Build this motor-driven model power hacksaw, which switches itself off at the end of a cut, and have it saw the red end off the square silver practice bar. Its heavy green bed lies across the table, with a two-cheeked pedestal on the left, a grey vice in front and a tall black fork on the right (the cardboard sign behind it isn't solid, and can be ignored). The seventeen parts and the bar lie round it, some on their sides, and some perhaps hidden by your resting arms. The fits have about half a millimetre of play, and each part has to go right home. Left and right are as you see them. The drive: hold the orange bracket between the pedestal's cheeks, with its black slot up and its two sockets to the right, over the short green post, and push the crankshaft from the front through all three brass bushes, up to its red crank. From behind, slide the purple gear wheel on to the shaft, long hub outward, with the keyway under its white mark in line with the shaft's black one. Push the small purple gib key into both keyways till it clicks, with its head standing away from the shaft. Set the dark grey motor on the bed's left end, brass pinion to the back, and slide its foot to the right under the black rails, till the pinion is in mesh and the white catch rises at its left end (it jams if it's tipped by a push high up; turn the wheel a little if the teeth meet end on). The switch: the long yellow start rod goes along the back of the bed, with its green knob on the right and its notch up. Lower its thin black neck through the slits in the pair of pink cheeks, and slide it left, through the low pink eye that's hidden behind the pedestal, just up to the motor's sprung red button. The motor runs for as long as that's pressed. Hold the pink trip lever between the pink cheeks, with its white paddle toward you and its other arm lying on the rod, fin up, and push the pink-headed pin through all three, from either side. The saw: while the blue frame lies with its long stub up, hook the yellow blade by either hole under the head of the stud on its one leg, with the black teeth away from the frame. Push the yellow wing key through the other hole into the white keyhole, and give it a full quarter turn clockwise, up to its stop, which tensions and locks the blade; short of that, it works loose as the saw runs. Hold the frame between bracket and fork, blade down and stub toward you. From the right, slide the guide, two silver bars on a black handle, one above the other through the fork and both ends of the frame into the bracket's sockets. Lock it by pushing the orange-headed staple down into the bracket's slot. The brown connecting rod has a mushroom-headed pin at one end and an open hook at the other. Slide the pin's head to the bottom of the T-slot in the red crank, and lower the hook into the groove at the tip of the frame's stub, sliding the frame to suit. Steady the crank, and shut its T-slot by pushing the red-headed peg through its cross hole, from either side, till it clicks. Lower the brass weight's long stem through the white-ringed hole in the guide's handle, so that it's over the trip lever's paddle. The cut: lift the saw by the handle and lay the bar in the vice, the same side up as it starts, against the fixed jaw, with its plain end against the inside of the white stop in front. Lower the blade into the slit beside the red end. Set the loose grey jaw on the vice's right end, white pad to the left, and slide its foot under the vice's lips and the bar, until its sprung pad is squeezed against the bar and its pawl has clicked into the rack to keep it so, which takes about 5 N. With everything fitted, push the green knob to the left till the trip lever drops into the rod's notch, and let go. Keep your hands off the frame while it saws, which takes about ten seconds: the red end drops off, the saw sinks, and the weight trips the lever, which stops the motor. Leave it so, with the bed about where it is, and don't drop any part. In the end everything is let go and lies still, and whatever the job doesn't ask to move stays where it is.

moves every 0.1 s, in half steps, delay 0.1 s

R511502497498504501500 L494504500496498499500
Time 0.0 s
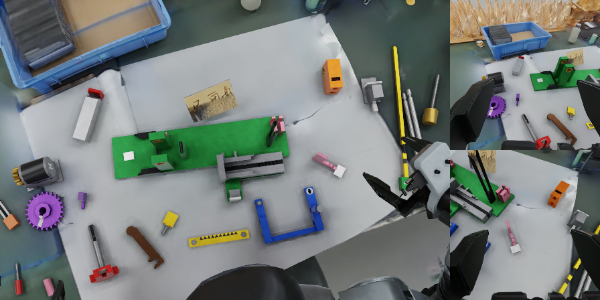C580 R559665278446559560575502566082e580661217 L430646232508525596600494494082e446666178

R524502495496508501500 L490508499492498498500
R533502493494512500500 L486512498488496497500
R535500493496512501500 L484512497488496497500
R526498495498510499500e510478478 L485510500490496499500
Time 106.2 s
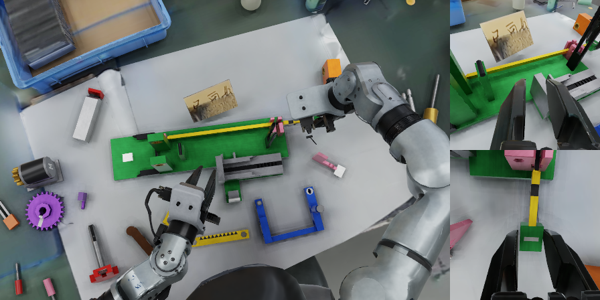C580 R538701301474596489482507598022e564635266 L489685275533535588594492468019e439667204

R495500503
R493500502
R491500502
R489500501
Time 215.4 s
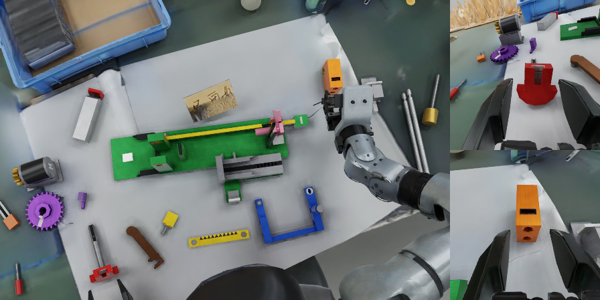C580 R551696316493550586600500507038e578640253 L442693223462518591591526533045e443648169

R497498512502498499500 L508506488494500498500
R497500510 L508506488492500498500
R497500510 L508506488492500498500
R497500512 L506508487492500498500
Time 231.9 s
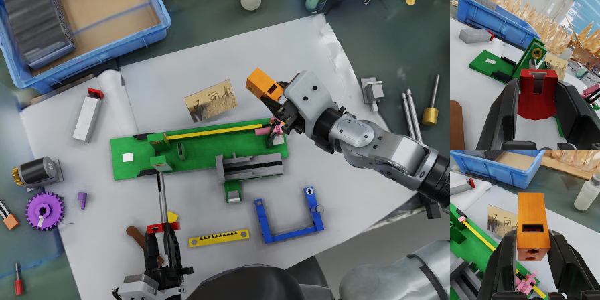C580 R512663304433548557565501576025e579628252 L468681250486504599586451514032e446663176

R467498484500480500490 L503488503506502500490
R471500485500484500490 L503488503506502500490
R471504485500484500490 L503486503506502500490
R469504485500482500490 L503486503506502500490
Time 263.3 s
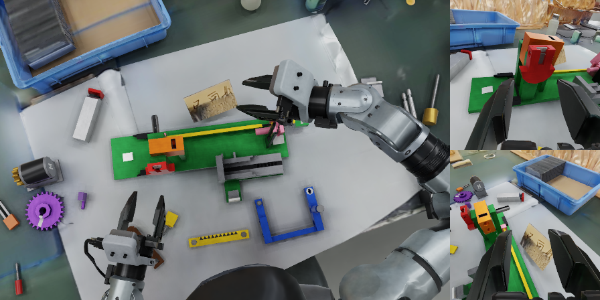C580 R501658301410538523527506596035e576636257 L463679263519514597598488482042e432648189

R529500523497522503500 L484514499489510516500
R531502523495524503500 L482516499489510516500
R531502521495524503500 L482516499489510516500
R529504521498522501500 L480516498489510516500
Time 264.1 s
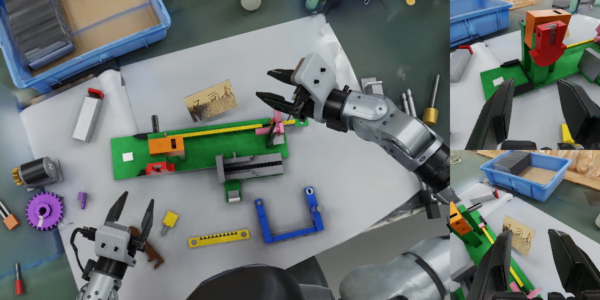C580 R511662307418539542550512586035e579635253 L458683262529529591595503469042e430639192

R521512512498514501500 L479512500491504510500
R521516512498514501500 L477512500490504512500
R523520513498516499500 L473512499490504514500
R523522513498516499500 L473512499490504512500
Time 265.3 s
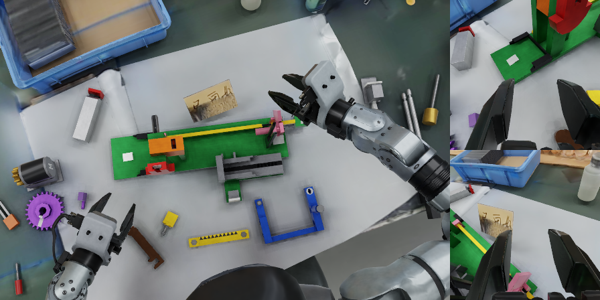C580 R517674310427541554565517574035e580641251 L449688261531551580590513457042e430630194

R510512503 L459510499486500513500
R510506503 L454510499483500514500
R508504500 L454508499483500514500
R508504500 L461506499487498511500
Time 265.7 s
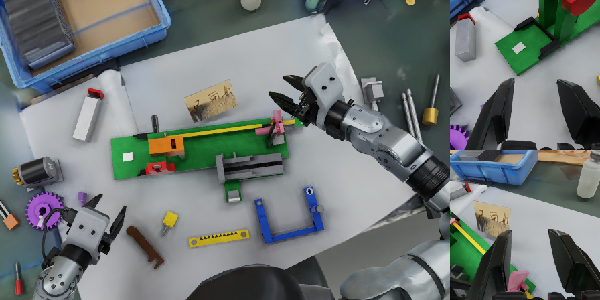C580 R518675311427540555565517574035e580642251 L445690260530560575587514453042e430628195

R508504500 L461504499489496509500
R506504502 L459504499487496509500
R508504502 L452502499487496511500
R508504502 L452502499484496512500
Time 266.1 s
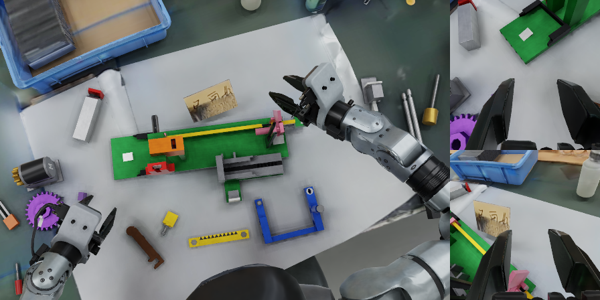C580 R518676311427541555565517574035e580642251 L439692259527568568586514452042e430627195

R508502502 L453502497484496512500
R506502502 L463500500491496508500
R506502500 L463498500492494506500
R506502500 L461496499490492505500
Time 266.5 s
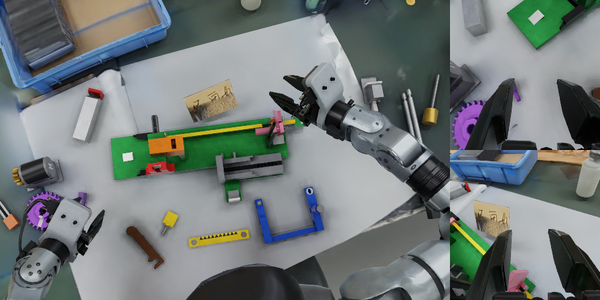C580 R518676311427541555565517574035e580642251 L435692259524574563586514451042e430627196

R506502502 L455496497488490507500
R506502502 L453496497488490507500
R508502502 L452496499488492507500
R508502502 L461496499490492505500
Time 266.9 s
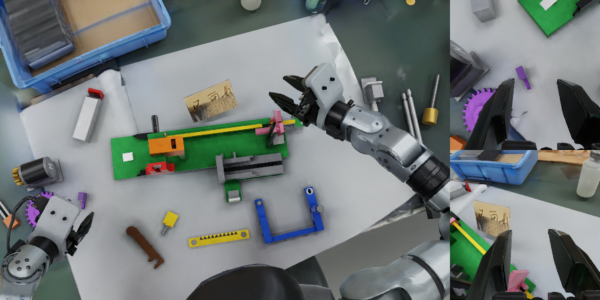C580 R518676311427541555565517574035e580642251 L429693258520580557587512453042e430627196

R508502502 L459494499490490505500
R508504502 L457494496490488505500
R508502502 L453492497488488505500
R506502502 L452492494489488503500
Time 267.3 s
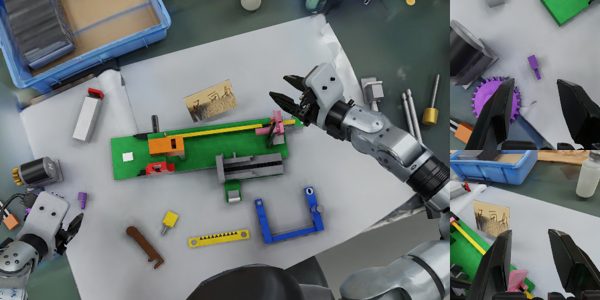C580 R518676311427541555565517574035e580642251 L424693257517583553589510455042e430629196

R504502499 L454492495489488503500
R504502501 L458492494491488504500
R504502501 L462492495493488504500
R504502499 L464492496495488503500
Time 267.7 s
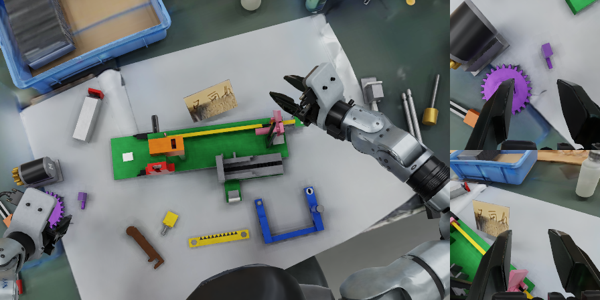C580 R518676311427541555566517574035e580642251 L419693256515587547591507459042e429631197

R504502501 L466490496496488501500
R504502501 L468490497496488501500
R504502501 L470490497496488501500
R504502501 L471492498498488501500
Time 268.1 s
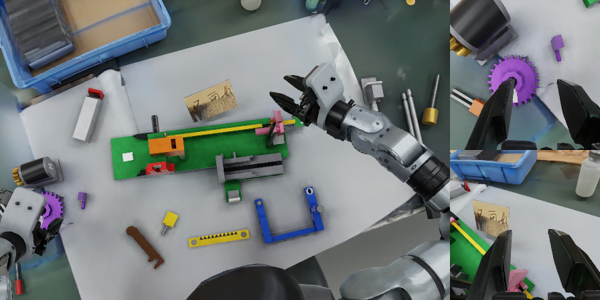C580 R518676311427541555566517574035e580642251 L416693255513589544593505463042e429632197

R504502501 L471492498498490501500
R504502501 L473490499498492501500
R504502501 L475490499499492502500
R504502499 L478494498499490502500
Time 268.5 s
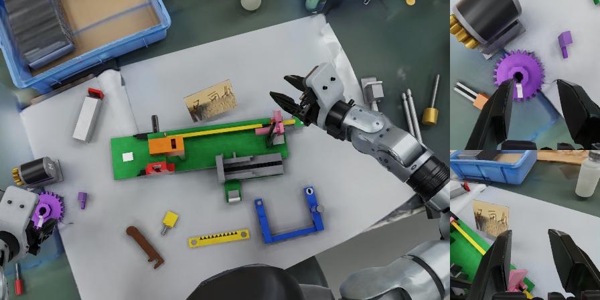C580 R518676311428541555566517574035e580642250 L413692254512590542594503467042e429634198

L480496498500492500500
L479496500500492500500
L479496500500492500500
L480498498500492500500
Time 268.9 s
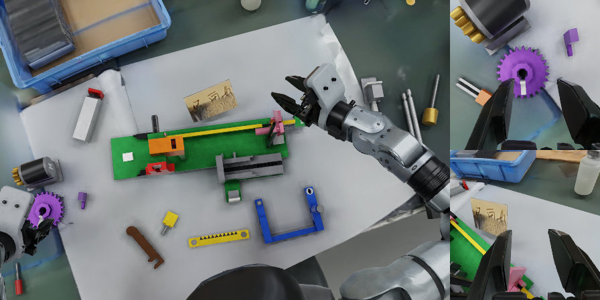C580 R519676311428542556566517573035e580642250 L412693254512590542595502469042e429635199

L480498496500492500500
L480498496498492499500
L482498497498492499500
L480500496498490501500
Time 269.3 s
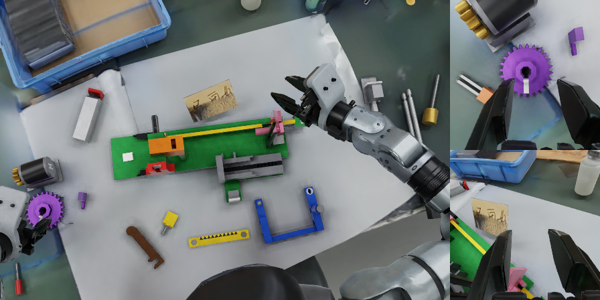C580 R519676311428541555566516573035e580642250 L410693254512590541596500471042e429636199

L481500494499490502500
L482498497500492500500
L486498498
L488496499
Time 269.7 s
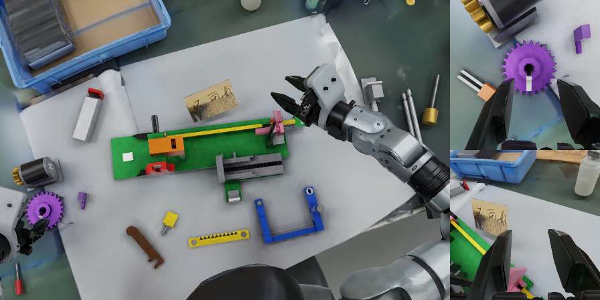C580 R519676311428541556566516573035e580642250 L409694253512591540597499474042e428637200

L488496499
L490494499
L490494499
L490494499
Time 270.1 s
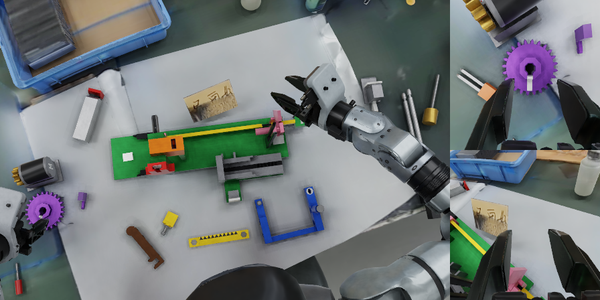C580 R519676311428541556566516573035e580642250 L409694253512591540597499474042e428637200

L489494501
L489494501
L490494499
L490496499
L490494499
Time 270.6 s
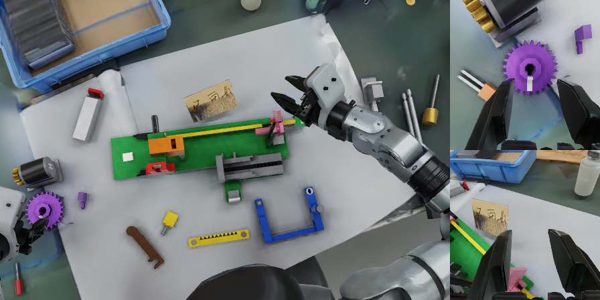C580 R519676311428541556566516573035e580642250 L409694253512591540597499474042e428637200

L490494499
L490494499
L490494499
L490494499
L490494499
L494496500
L496496501
L496496501
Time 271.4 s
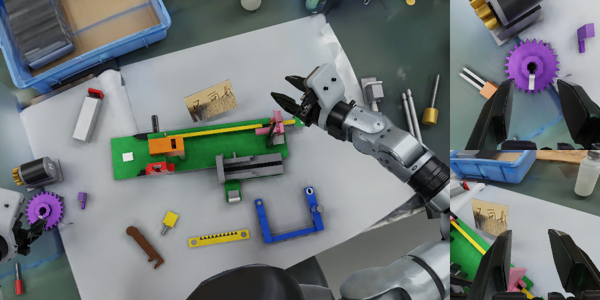C580 R519676311428541556566516573035e580642250 L408694253511591540597499475042e428637200

L496496501
L496496501
L496496501
L496496501
L496496501
L498498501
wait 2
L499502502
L499504504
L500506506
L500508506
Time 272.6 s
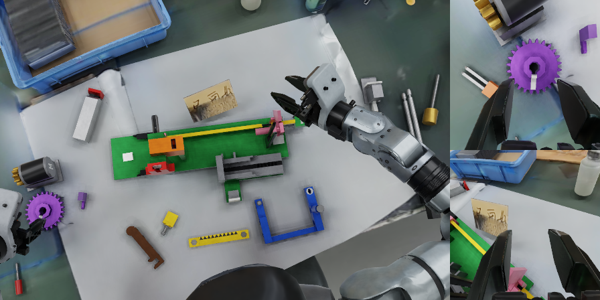C580 R519676311428541556566516573035e580642250 L407694253511591541597500476042e428637200

L501510504
L501510502
L501510502
L501512502
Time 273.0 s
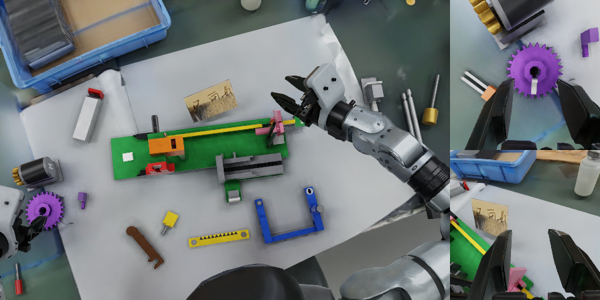C580 R519676311428541556566516573035e580642250 L408695254511590541597499476042e428639201

L501512502
L499510502
L499510502
L501510502
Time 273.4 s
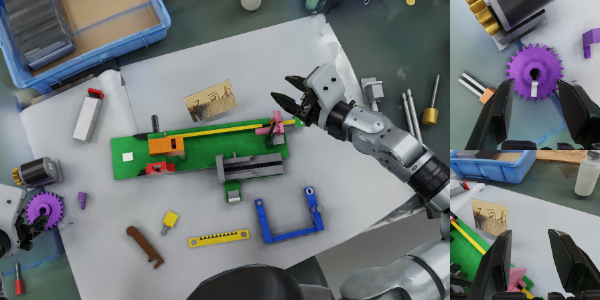C580 R519676311428541556566516573035e580642250 L408696255511591541597499476042e428640202

L503510505
L503510505
L501510504
L501512502
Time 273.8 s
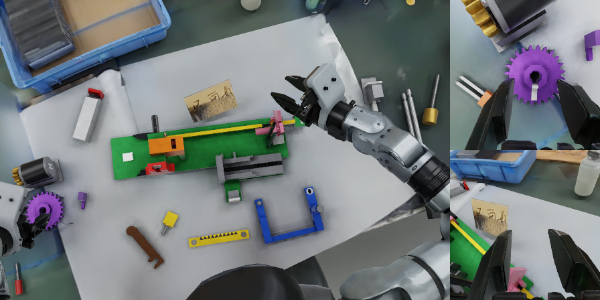C580 R519676311428541556566516573035e580642250 L408698256511591541597499476042e428641202

L501512502
L501510502
L503510505
L503510505
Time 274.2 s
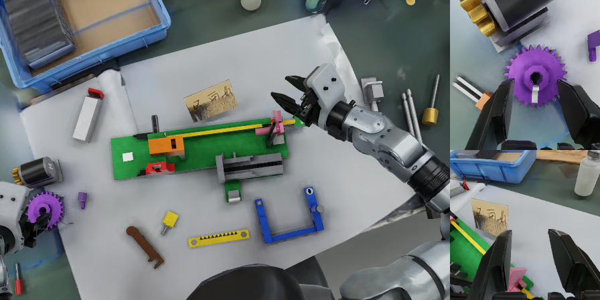C580 R519676311428541556566516573035e580642250 L408699256511591541597499476042e428642203

L503510505
L501510504
L503510505
L501510504
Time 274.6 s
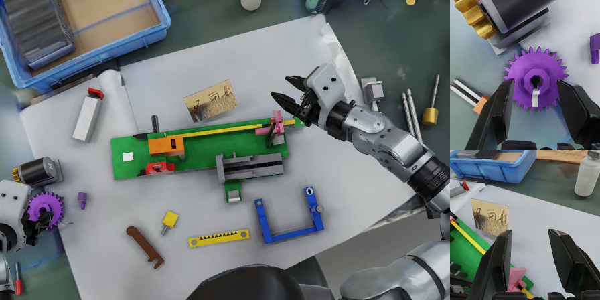C580 R519676311428541556566516573035e580642250 L408701257511591541597499476042e428643204

L503510505
L503510505
L503506503
L501504502
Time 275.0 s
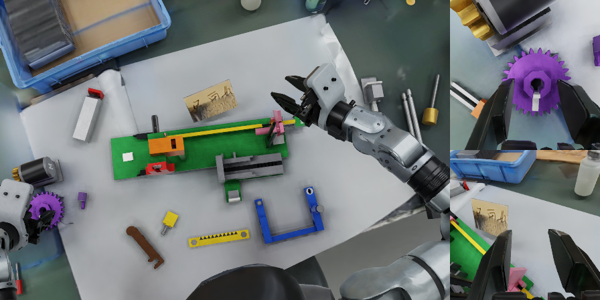C580 R519676311428541556566516573035e580642250 L408702257511591541597499476042e429644204

hold
hold
L504502501
L504502501
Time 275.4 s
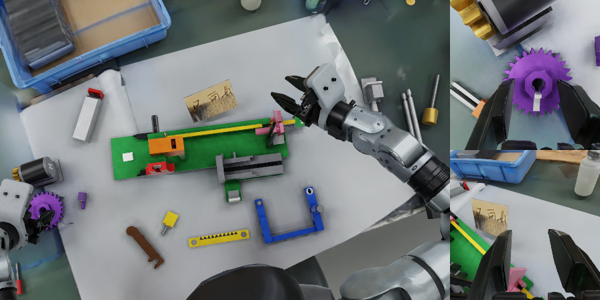C580 R519676311428541556566516573035e580642250 L408702257511591541597499476042e429644204

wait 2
L502502501500502500460
L501500502500502500460
L501500502500500500473
L502500501500500500473
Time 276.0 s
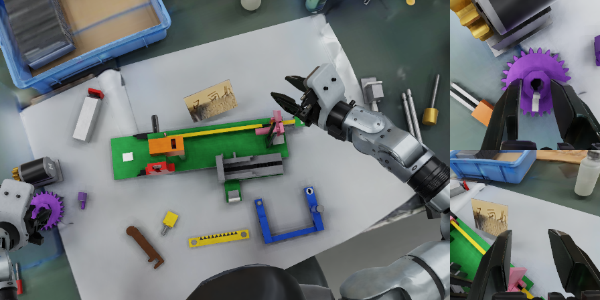C580 R519676311428541556566516573035e580642250 L408702257511591541597500475027e429644204

L500500500500500500473
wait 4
R495470496504496499491 L502484501
R491442493507492498491 L502468501
R478426481514482496495 L512438501501502496490
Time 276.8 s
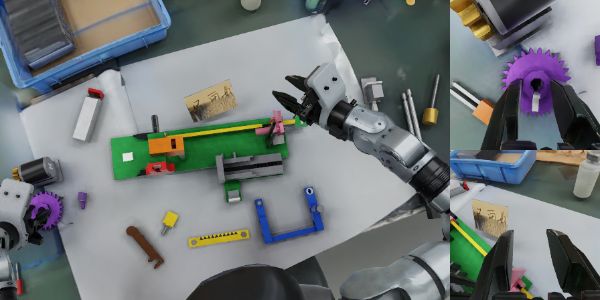C580 R519674311428541556565514574030e581640250 L408701257510591540597500476027e429643204

R468424472518474497500 L526416505503504490490
R472446475515476498500 L532430505503506488490
R480466484511482499500 L534454506504506487490
R484480489509488498500 L530470504504506487490
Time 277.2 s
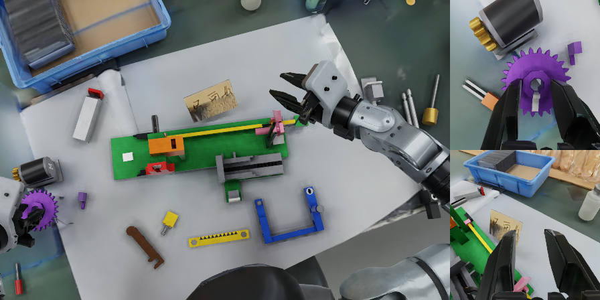C580 R515663307422538550556506583027e581634250 L411690257514590540596497473027e428637202

R488482490509490496500 L526470505503506488490
R488482490509490498500 L525468507503506488490
R488482490511488499500 L526468505503506490490
R488480492511488499500 L524468503505506491490
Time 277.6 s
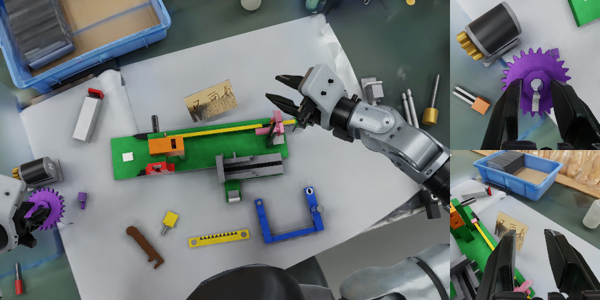C580 R513661305420538546551502586027e581633250 L415685258522589540595490469027e428635202

R493484496509492498500 L518478503504504493490
R493486496507492498500 L519480506505504491490
R490488493509492498500 L524478505503504488490
R488486492509490498500 L530474504503506488490
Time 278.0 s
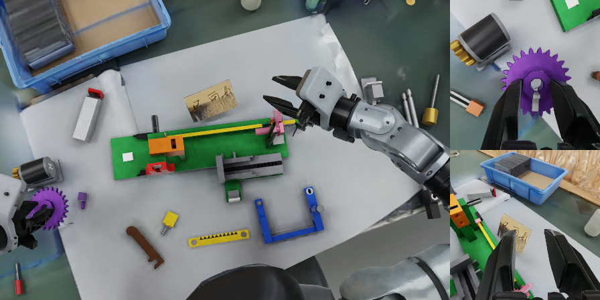C580 R512659304418537544546497589027e581632250 L418682258527587541593487467027e428634201

R488484490509488498500 L530472504503506488490
R490484491509488498500 L530472504503508488490
R490486491511488499500 L529472506504506487490
R490486493511490499500 L524476505503506488490
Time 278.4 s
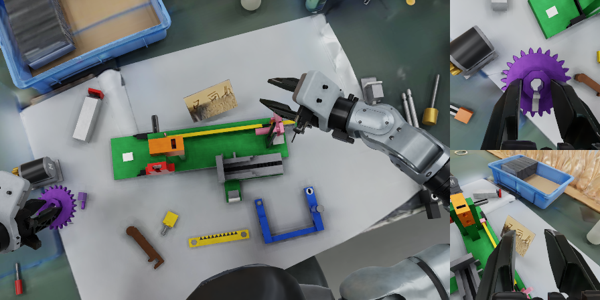C580 R510657302416536540540493591027e581632250 L423678258534585540591481463027e429633201

R490486493511490499500 L526476503503506488490
R488486492509490498500 L528476504503506488490
R488486492509488496500 L532474505504506487490
R488486490509488496500 L532472505506506487490
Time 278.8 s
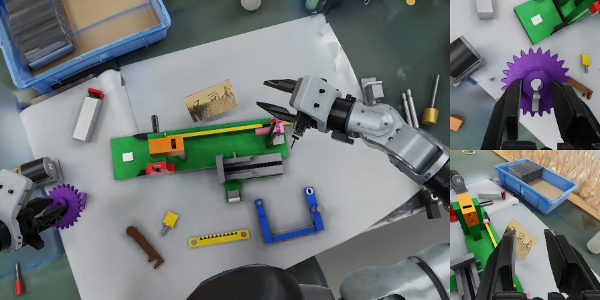C580 R509655300414535537535487593027e581632250 L427675258541582540588475460027e429632201

R489492488509488496500 L532474503506508487490
R489492488509488498500e499510504 L532474503504508487490
R490492493508492500500 L524482503503506490490
R491492493507492498500 L524480503503506490490
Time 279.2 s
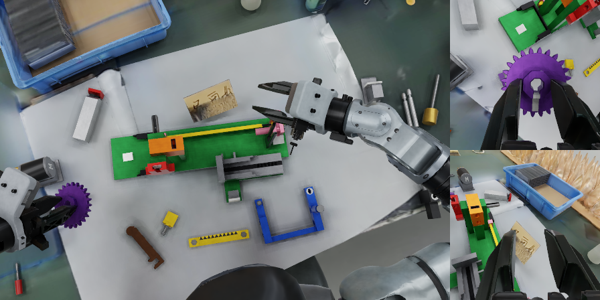C580 R506653298411534532527481594027e581632251 L432671259548578539584470455027e429631201

R491494493507492496500 L528480504503506488490
R488492490509488496500 L532476503504506487490
R489492488509488498500 L534476504504508485490
R489492488509488498500 L536474504504508485490
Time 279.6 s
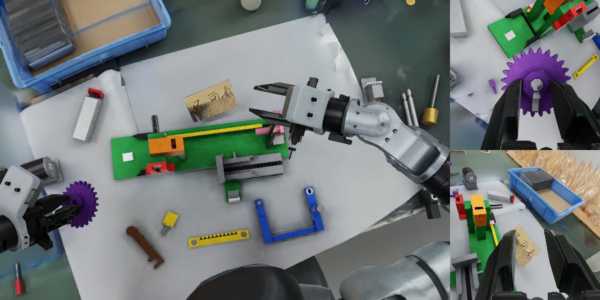C580 R505652297411534529522477595027e581633251 L436669259554575538581466453027e429631201

R487492488509488498500 L534474506504508487490
R486492490509488498500 L536476504504508485490
R487496488509486498500 L535478502504508485490
R487496488509486496500 L537476502504510485490
